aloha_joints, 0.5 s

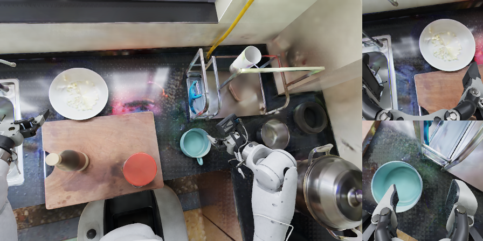R joints -111 -65 122 -125 -42 -34 68, 328 -345 143, 59 33 -74, 47 -88 -2, 72. L joints 89 -85 -93 -128 78 -7 -63, 457 237 221, 82 -13 -56, -15 -99 1, 121. Camera 279 -41 847, 14 -24 -96, -16 -96 22
[1.562, -1.480, -1.621, -2.226, 1.360, -0.115, -1.098, 1.00, -1.938, -1.135, 2.132, -2.188, -0.733, -0.601, 1.180, 0.60]

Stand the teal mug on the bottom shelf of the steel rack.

[1.562, -1.480, -1.621, -2.226, 1.360, -0.115, -1.098, 1.00, -1.940, -1.094, 2.075, -2.116, -0.769, -0.635, 1.119, 0.33]
